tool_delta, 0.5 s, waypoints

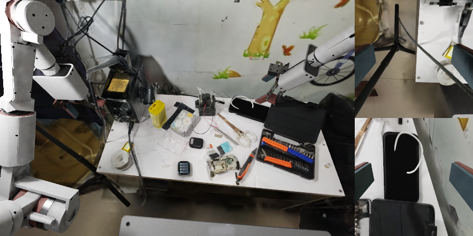R 260 465 402, -24 92 32, 39 -21 89, 78. L -283 455 306, 0 100 2, 100 0 -8, 78. Camera 583, -3 84 54, 100 4 0

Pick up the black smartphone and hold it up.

R467476588500487500500 L500500500500500500500
